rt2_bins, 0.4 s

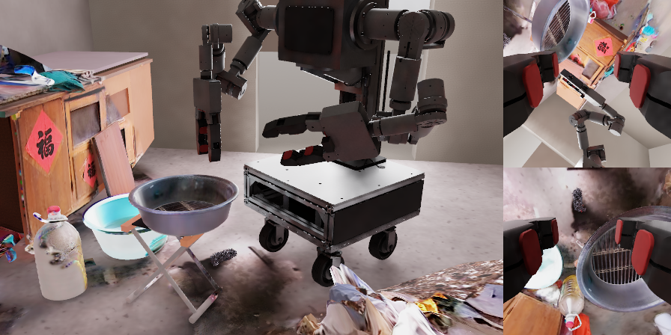R 437 -239 492, 5 7 -100, 20 98 8, 106. L 469 208 647, 41 -87 -29, 53 -2 84, 106. Base. Camera 1349 1250 1071, -56 -75 -34, -80 60 0

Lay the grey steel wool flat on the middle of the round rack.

0 85 113 84 116 138 145 1 128 128 128 128 128 128 0 128 128 128
